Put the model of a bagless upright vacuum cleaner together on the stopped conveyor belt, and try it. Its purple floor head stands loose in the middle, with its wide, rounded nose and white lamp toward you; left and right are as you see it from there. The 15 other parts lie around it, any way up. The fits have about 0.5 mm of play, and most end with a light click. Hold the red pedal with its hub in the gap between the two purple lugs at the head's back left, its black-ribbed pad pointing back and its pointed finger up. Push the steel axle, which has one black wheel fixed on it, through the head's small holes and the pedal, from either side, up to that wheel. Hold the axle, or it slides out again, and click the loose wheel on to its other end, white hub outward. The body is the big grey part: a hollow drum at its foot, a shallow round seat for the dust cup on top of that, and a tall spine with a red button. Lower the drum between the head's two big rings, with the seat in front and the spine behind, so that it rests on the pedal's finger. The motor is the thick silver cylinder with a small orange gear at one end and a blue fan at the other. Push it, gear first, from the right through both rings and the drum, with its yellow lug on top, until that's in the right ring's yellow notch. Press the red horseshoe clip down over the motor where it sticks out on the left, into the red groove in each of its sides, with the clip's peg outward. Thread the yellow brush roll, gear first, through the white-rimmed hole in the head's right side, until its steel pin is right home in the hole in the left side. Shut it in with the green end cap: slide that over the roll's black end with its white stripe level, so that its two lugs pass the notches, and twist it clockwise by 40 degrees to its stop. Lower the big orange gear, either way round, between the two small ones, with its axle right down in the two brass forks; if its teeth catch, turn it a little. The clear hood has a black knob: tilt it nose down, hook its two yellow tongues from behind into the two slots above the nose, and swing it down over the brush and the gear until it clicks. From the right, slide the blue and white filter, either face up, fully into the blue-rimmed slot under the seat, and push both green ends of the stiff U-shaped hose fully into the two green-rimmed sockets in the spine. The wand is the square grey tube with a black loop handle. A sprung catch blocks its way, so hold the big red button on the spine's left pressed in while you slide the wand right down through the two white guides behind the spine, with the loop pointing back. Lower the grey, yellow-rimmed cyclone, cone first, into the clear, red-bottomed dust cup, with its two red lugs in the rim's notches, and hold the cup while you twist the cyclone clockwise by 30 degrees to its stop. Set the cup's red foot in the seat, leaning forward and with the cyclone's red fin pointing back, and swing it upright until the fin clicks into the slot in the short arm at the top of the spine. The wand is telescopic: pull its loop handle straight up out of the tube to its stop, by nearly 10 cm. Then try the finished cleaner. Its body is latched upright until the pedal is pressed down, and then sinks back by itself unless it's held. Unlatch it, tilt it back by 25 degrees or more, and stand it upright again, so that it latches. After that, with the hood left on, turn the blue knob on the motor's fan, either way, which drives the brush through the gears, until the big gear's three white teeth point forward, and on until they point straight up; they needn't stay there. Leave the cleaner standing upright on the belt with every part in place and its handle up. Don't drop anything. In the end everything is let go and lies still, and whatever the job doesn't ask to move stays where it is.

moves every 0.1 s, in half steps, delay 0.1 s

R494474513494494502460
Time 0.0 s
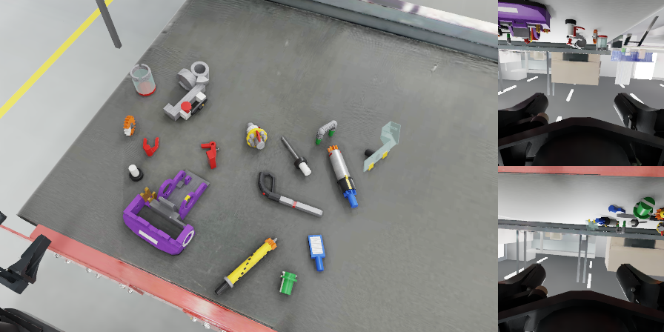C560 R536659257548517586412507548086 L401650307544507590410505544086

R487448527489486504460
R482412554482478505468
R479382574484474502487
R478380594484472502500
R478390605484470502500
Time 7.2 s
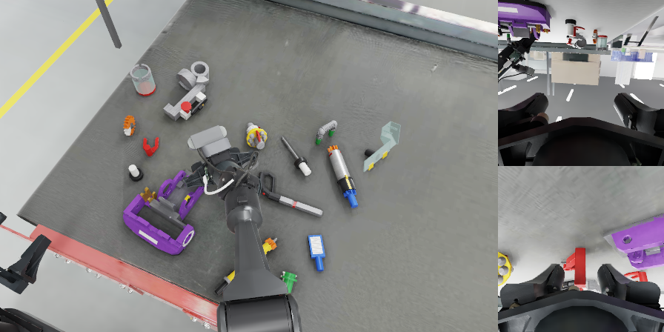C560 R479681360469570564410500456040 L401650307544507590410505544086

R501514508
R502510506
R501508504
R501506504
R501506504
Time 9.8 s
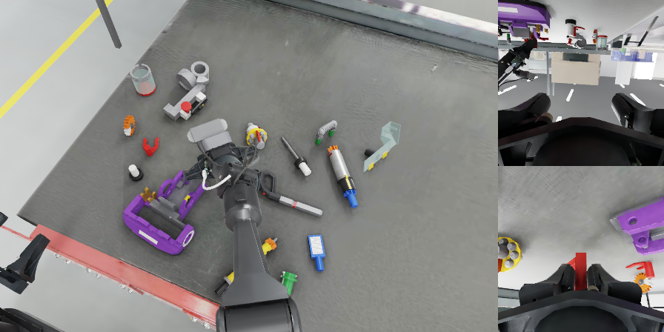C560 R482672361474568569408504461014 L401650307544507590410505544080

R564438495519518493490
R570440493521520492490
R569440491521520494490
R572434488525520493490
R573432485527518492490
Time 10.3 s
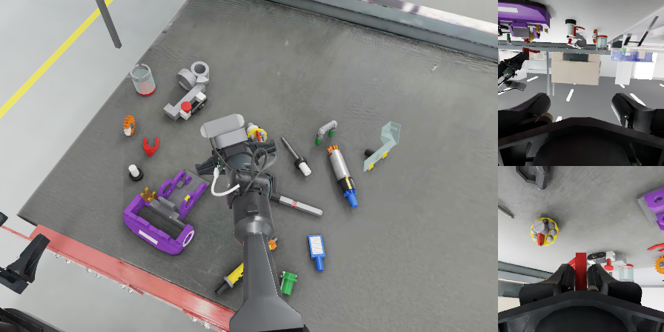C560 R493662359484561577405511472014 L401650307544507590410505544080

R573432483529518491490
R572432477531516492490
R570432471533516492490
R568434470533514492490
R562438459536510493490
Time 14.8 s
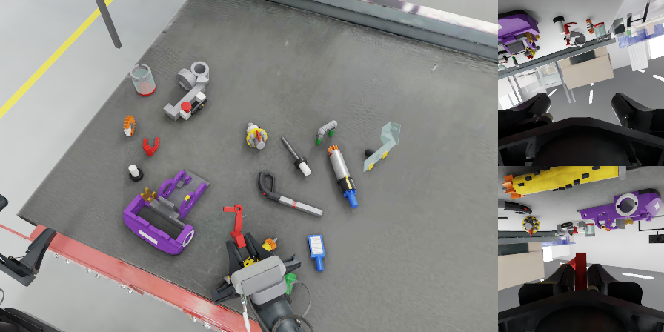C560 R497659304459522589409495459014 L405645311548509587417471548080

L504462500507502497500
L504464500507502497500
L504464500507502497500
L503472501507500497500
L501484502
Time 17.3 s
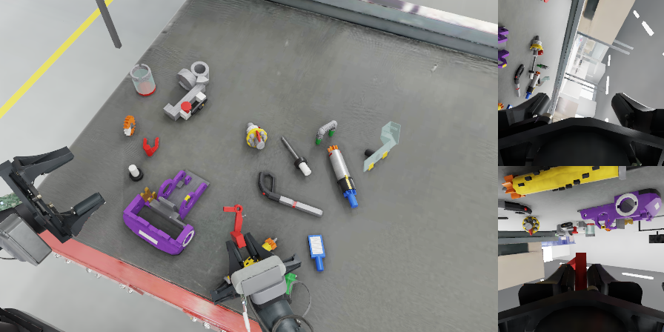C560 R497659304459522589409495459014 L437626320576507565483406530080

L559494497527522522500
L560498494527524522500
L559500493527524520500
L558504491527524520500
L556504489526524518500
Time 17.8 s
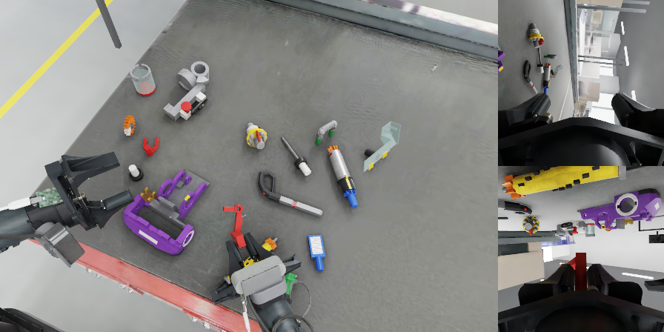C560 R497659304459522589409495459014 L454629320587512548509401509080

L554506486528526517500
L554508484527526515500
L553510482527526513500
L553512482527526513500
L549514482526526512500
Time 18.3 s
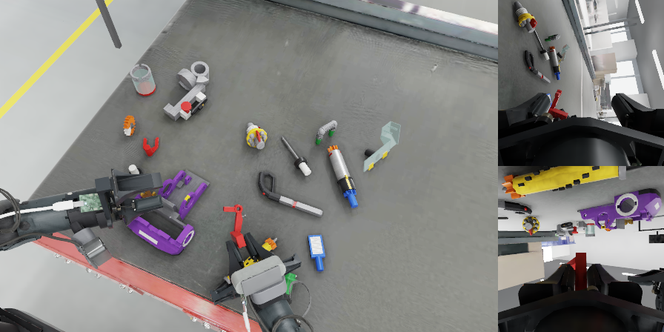C560 R497659304459522589409495459014 L466635317593519531523403489080

L546514480525524510500
L538510481522522507500
L532506482519518506500
L528506483517516504500
L527508486514516503500
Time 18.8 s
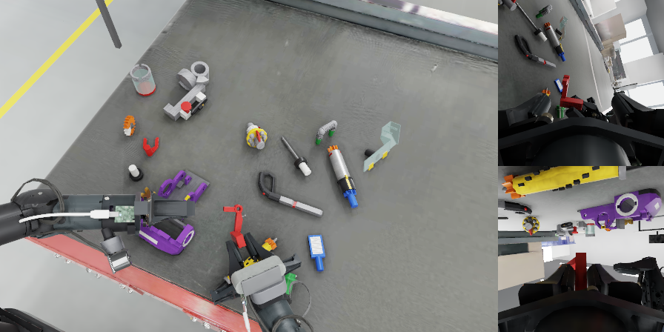C560 R497659304459522589409495459014 L478645311596527510528410466080

L514496492511508500500
L511492494508504499500
L509488496507502497500
L509488496507502497500
L506484500507500497500
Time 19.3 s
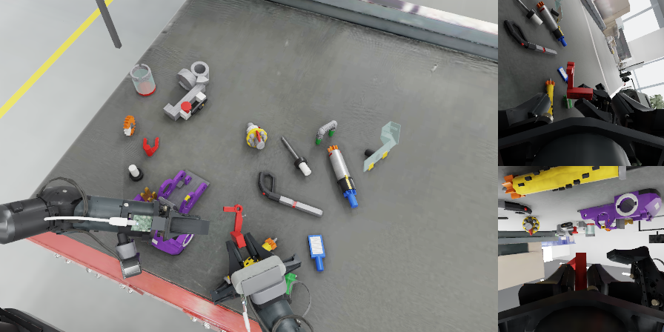C560 R497659304459522589409495459014 L482652308595531499528414457080

L504480500505498496500
L503478503504498494500
L501476504504496494500
L501476504504496494500
L501476504505496496500
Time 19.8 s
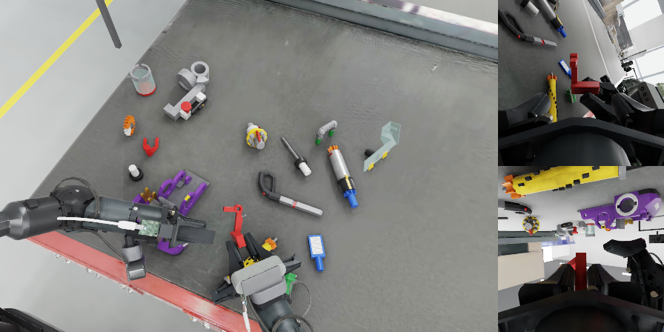C560 R497659304459522589409495459014 L484656307594533494527415454080

L502472506504494494500
L500466506502492495500
L497462510502490493500
L495460510502488493500
L495460510499488492500
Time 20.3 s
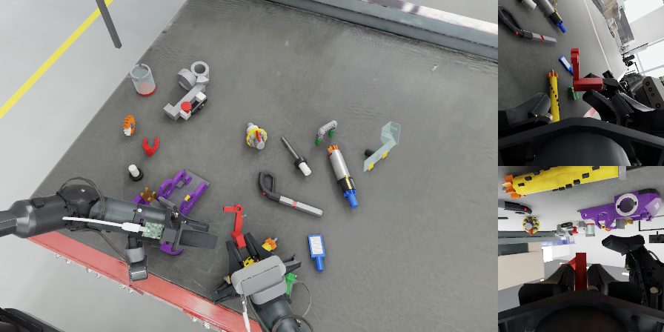C560 R497659304459522589409495459014 L485657306593534491526417451080

L496460512499486492500
L495464510500488494500
L495474508499490496500
L496490506497494499500
hold
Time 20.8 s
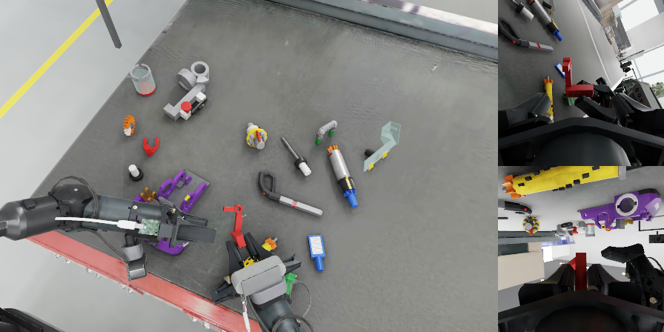C560 R497659304459522589409495459014 L484652307595531495525416452080

hold
hold
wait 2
L514504497
L526508496
L539512496501500497500
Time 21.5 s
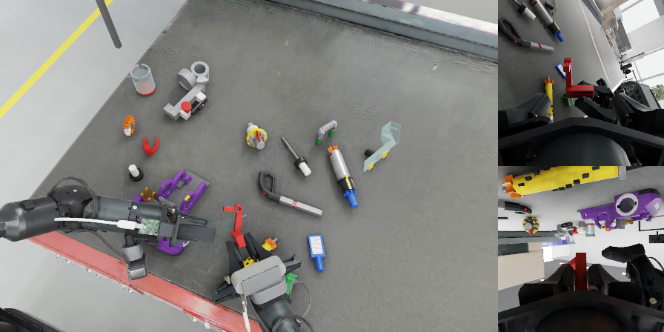C560 R497659304459522589409495459014 L485653306595531496526415454080

L544516498
L543514501
L539510500
L529506502
L526504501
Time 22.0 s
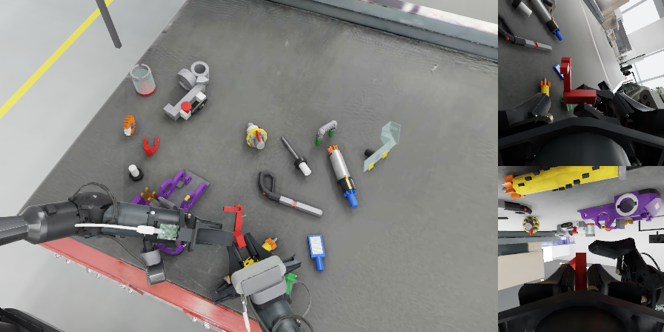C560 R497659304459522589409495459014 L492656306595531497526415455080

L523502500506502498500
L521500499506502498500
L519500499506502498500
L520502501
L522504500
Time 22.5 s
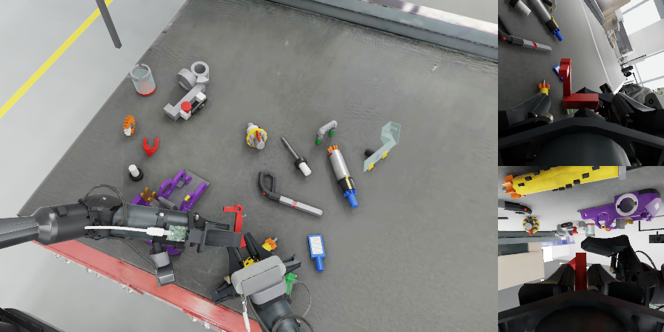C560 R497659304459522589409495459014 L495657306595531498527415454080

L517502500
L513498499
L508496499
L507494497
L507492497
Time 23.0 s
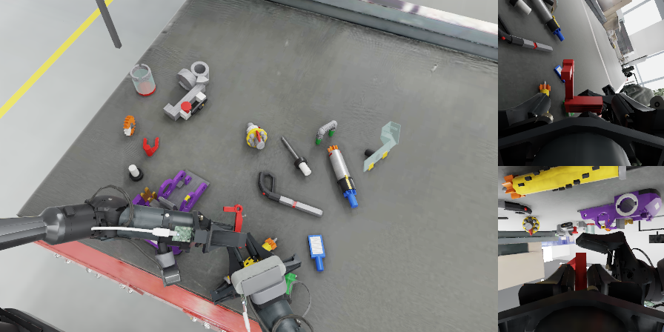C560 R497659304459522589409495459014 L497659306595531498527415455080

L506494498
L504494499
L503496497
L501498497
hold
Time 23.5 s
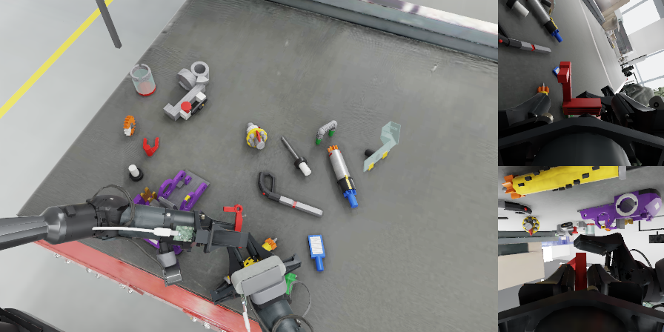C560 R497659304459522589409495459014 L498658307595531498526416453080

hold
hold
L499498498498502501460
L499498498498500501460
L500500500498500501460
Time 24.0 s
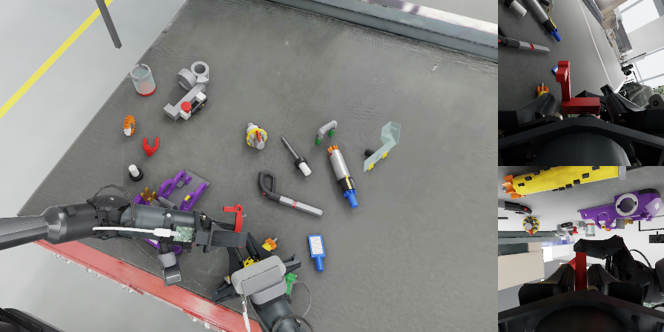C560 R497659304459522589409495459014 L498658306595531497526416452058

L501500502498498501460
L501498502498498501460
L501498502498498501460
hold
hold
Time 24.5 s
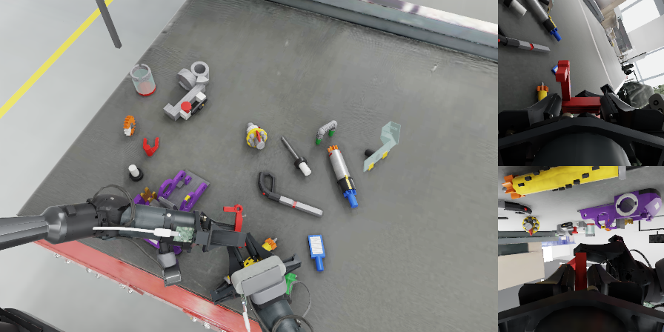C560 R497659304459522589409495459014 L498658306595531497526416452049

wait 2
R500500500500500500514 L500500500
R500500500500500500513 L500502500500500500490
R500500500500500500510
hold
R505498490
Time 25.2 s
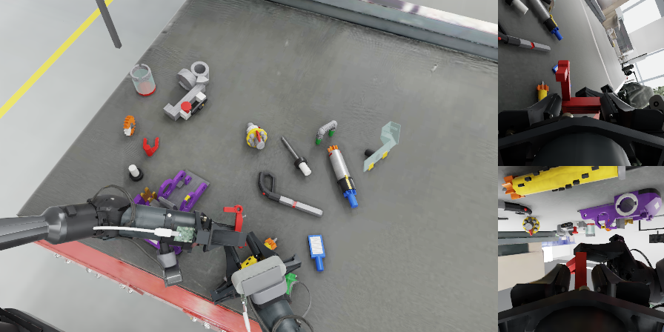C560 R497659304459522589409494459025 L498658306595531497526415454049

R510498481
R513496472
R509492467
R507492467
R506494472
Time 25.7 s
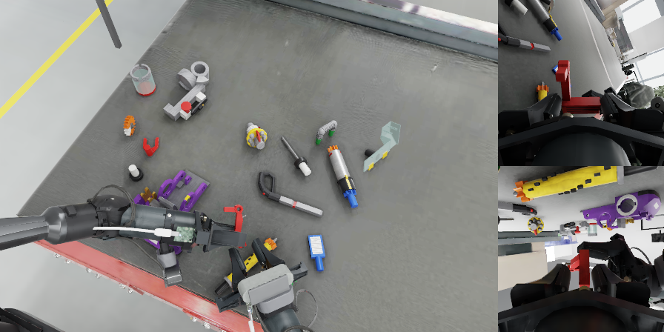C560 R500658300460521589408494461025 L498658306595531497526416452049

R506498476
R505498479
R503498480
R503496480
R503498480
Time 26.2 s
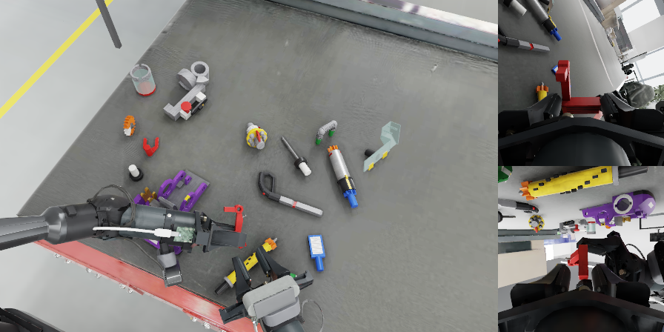C560 R501657297460521589409494460025 L498658306595531497526416452049

R501500487
R499504492
R499504496
R501506497
R501506497
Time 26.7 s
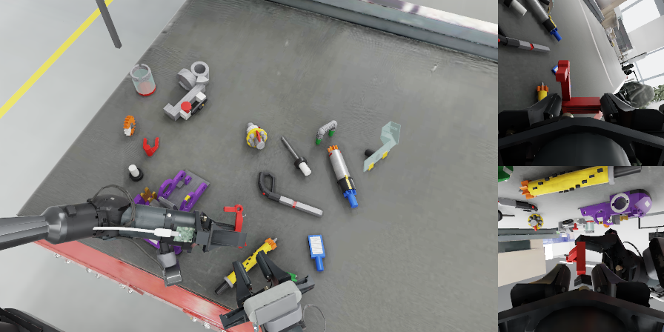C560 R502656295459521589409494459025 L498658306595531497526416452049

R501506497
R499506498
hold
hold
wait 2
R502502499499500498518 L489486517496490500490
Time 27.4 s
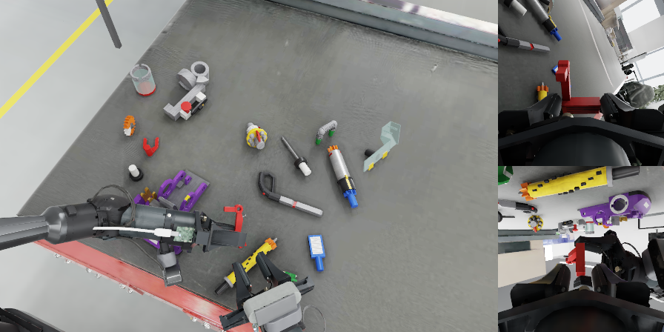C560 R501657294459521589409494459025 L498658306595531497526416452049

R502502499499500498518 L479474534490480497490
R500500500499500498509 L466460551485470495490
R503500501 L456450564481462494490
L465460550486470497490
R519488516503506492500 L463464548483470496490
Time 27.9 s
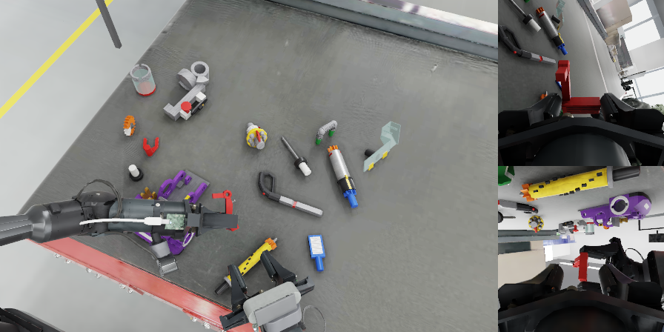C560 R501657294459522589409495459042 L493653313595529509530412462049

R538478533508514486500 L456464553481466494490
R537478531508512486500 L464472539483474496490
R547468540511516485500 L463472538485474495490
R558462546513520482500 L461474538485474495490
R564458551512522481500 L460474536483474494490
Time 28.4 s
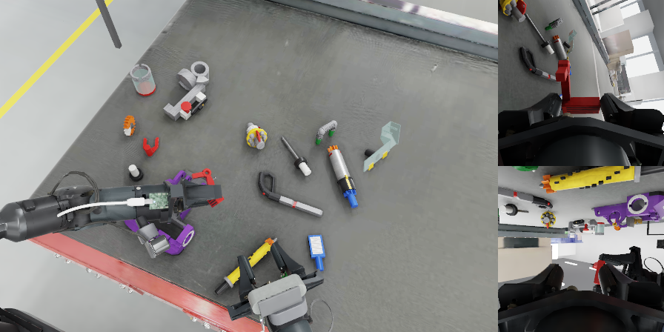C560 R507654299467522592406503465042 L486647322593527524532408478049

R569458551511524479500 L458474537483472494490
R573456551509526479500 L456476536482472492490
R573456551509526479500 L454478537482472492490
R574454549507526480500 L453478535482474492490
R575452546507526480500 L453480533482474492490
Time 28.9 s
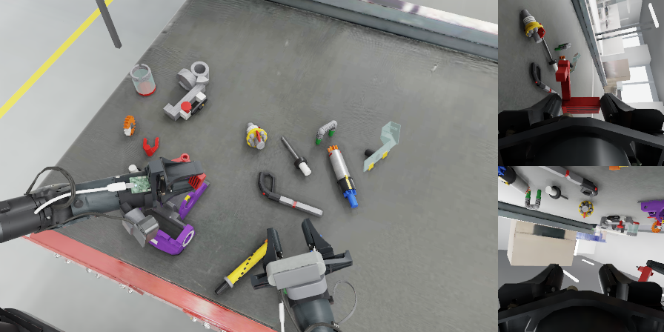C560 R521647308485520597404519481042 L477642330589526539530405495049

R575450546507526480500 L453480529482476492490
R576450544506528481500 L452484527482476492490
R578448543504528481500 L452484527481476490490
R578448541502528482500 L452486525481476490490
R577448539500528483500 L454488524481476490490
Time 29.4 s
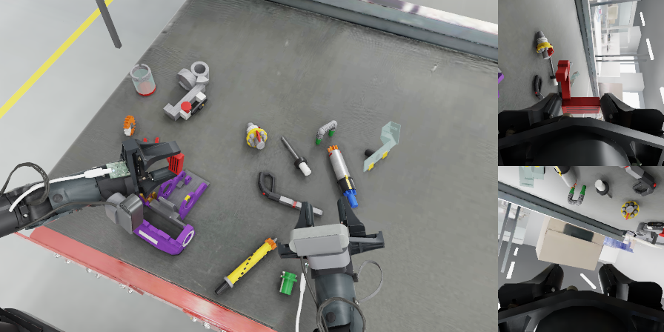C560 R536640316506519598405531499042 L467638336582525551522403511049

R576448537498528484500 L453490522481476490490
R576446536498528484500 L452492520481476490490
R576452537493528488500 L450494519479476489490
R575454540489526489500 L447494518478476487490
R562458534488522492500 L456496514481480490490
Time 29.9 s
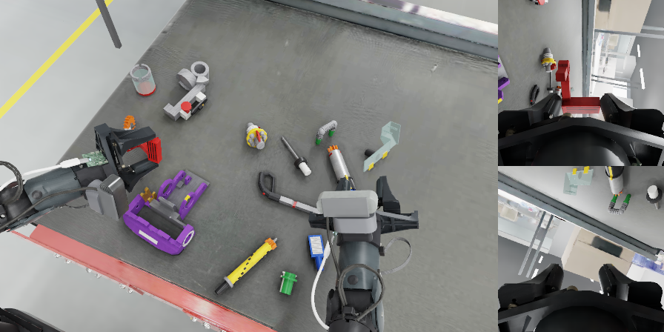C560 R553635324527524593410540516042 L457635340574526562510404527049

R555470539481518494500 L450496515481476488490
R553480544475516497500 L444498515477474485490
R536498550469508503500 L435500514474470482490
R521510550467502508500 L435502514471470481490
R493518550466488511500 L435506510471470481490
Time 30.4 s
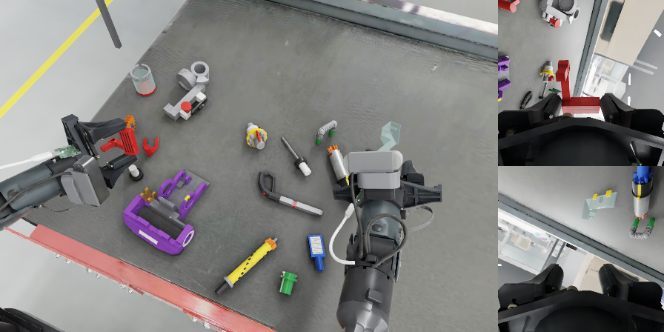C560 R565639333538543582411541520042 L445633343564528572492410543049

R476520550469482514500 L437508509473470478490
R462520546473476513500 L439512504473472480490
R451518544477472513500 L441514503473472480490
R463496527488478507500 L462512502482482487490
R457492523490476508500 L464514501482482487490
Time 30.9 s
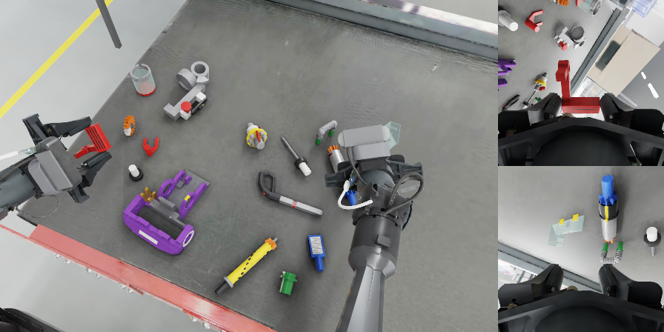C560 R559654344519569570404528498042 L430634344551533580464424555049

R450492525491472510500 L461516500480480486490
R460480519494476507500 L470514501484486491490
R451486517495474508500 L467516498482484487490
R444488517493470511500 L463520497479480484490
R436490518494468513500 L457524493475478479490
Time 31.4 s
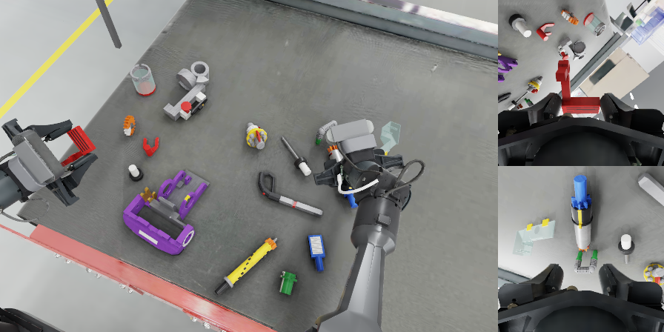C560 R552662349501576565403518481042 L423635342544537582447438557049

R434490517494466513500 L456524491473476480490
R434494512495466515500 L457526488473476478490
R435496510495466515500 L459528488473476478490
R444502504499472513500 L463530486474476478490
R451504501500476511500 L465530487475478479490
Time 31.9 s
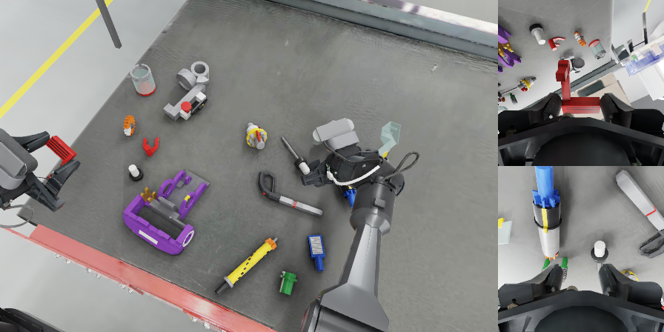C560 R543671352483580557407505464042 L414638339537544582427460555049

R463486499503484507500 L476524494482484487490
R473482495504488505500 L480524493483486489490
R477478496503490503500 L480524493482486487490
R479476495505492502500 L481524494484488491490
R481470494504494500500 L485526493482488492490
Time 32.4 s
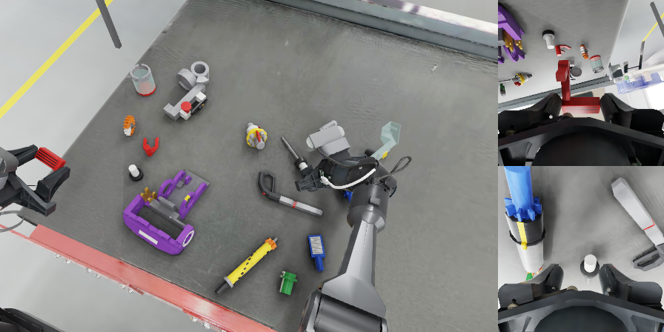C560 R540679353476581554409501459042 L410640335534549580415480549049

R483460494504494500500 L485526493483488494490
R481452494505494502500 L487526494485488493490
R482452492505494502500 L486524497485490495490
R482450492505494502500 L486524497486492497490
R483450494505494502500 L488524496486492497490
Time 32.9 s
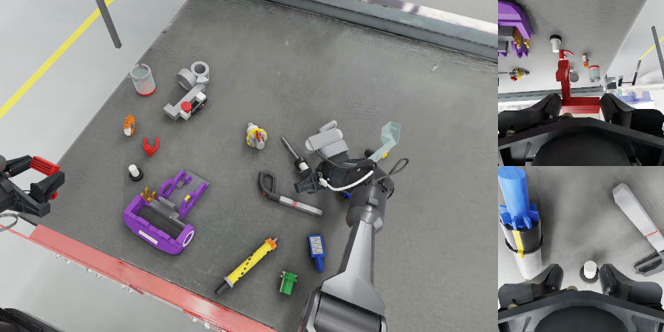C560 R540681353476581554409501459042 L407642332533553578409495541049

R483454494504494500500 L490526495486494497490
R487464494504494500500 L492524501490496502490
R492478497 L495520504494500507490
R497492499 L496518506497502510490
L497516508498502511490
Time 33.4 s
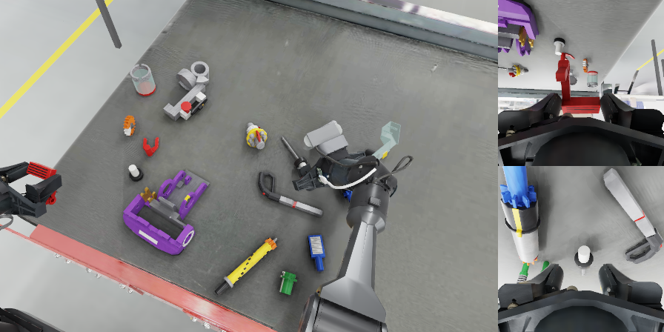C560 R538675353474579555410501456042 L406644330533555577407504537049

L497516508498502511490
L497516508498502511490
L497514508497502510490
L500512506497502508490
L500508504
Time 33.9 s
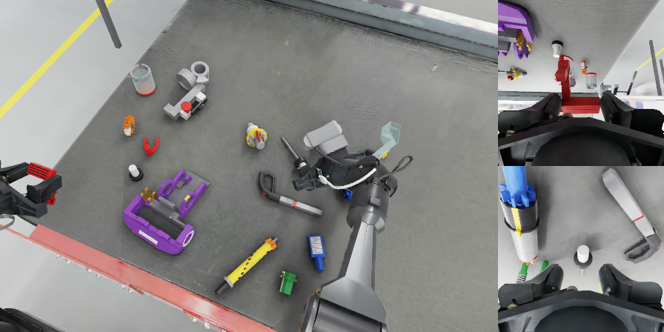C560 R538675352474579555410501456042 L406645331531557576407502537049

hold
hold
hold
L501496502
hold
hold
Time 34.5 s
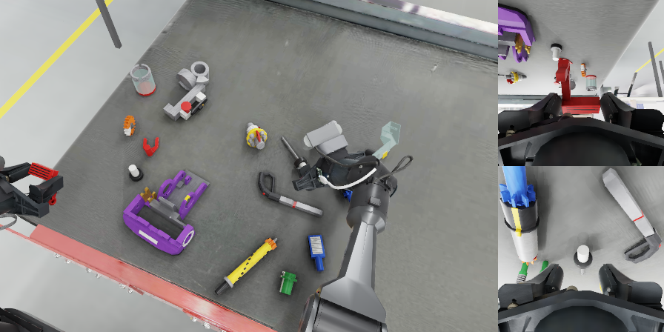C560 R538675352474579555410501456042 L406646331531558576407501537049

hold
hold
R497514503498500501500
R491528505496500501500
R491534510
R490532514
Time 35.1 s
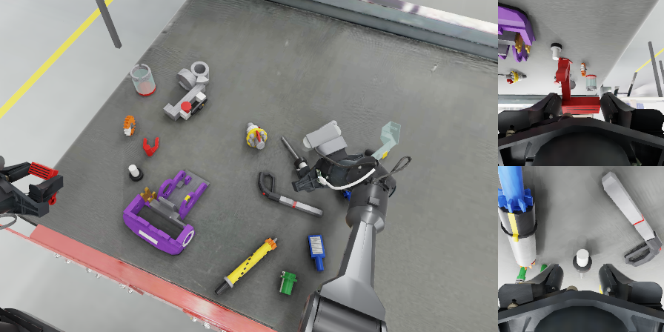C560 R537677352473580554410500456042 L406646331531558576407501537049

R493524515
R493516515
R495510515
R497504514
R497504514
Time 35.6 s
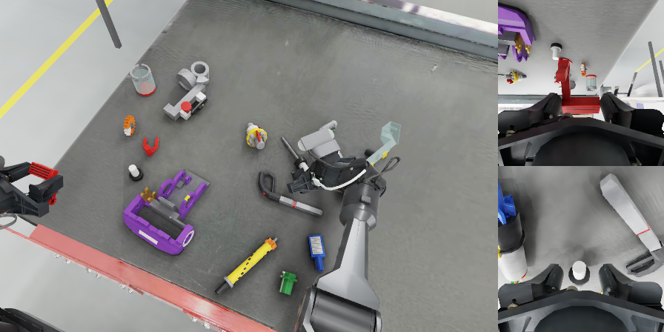C560 R535683354473580553410498456042 L406646331531558576407501537049

R497506516
R497508516502502499500
R498504511
R501498508
R503494507
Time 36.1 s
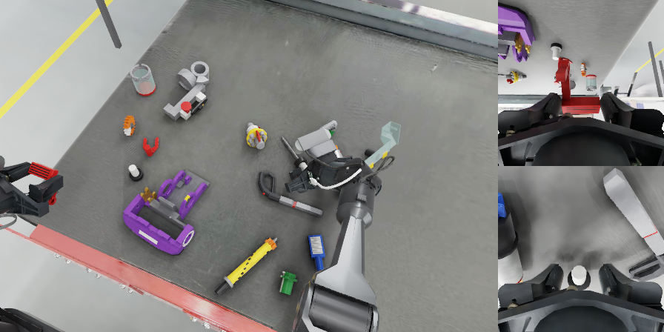C560 R535685356472581552410498456042 L406646331531558576407501537049

R503492507
R502492506
R502492506
R501494504
R501494504
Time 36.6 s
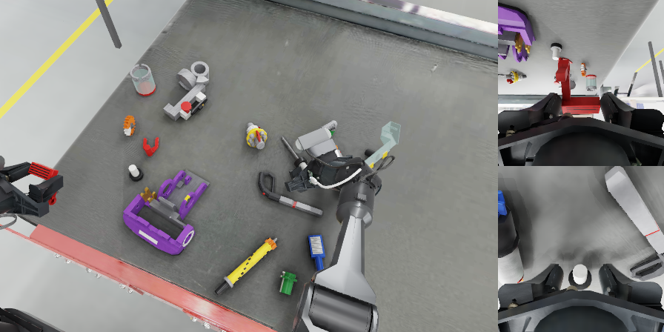C560 R535685356473580553410498456042 L406646331531558576407501537049

hold
R500498500500500500460
R500500500500500500460
R502500499500500500472
R500500500500500500484
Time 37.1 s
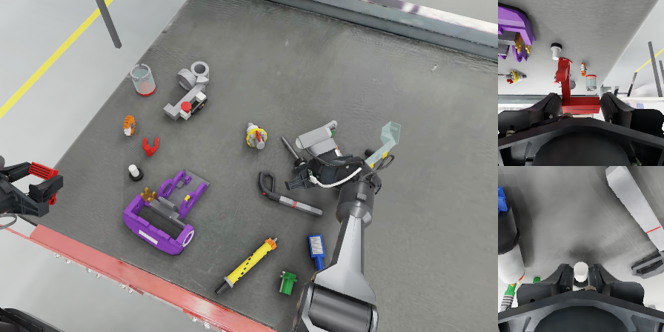C560 R535685357473580554410499457017 L406646331531558576407501537049

R499500498500498500484
R500500500500500500484
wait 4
R499484498 L522492517496504500490
R499470498 L544482537490508502490
R499472498 L535484531492506501490
R496458495502496499490 L541484534489504500490
R495444491504494499490 L548486537485506501490
